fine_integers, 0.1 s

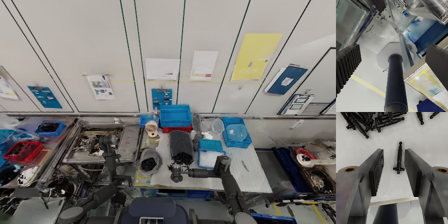R 400 -124 61, 39 -6 -92, -17 -99 0, 27. L 448 411 161, -6 -2 -100, 64 -77 -3, 74. Camera -49 -49 1315, 70 1 -71, 2 -100 1
39968,-12400,6116,30353,-2634,6239,2679,44823,41063,16142,-29438,-10738,992,7404

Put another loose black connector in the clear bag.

40060,-12750,5661,30355,-2882,6162,2900,44799,41086,16133,-29431,-10740,1001,7404
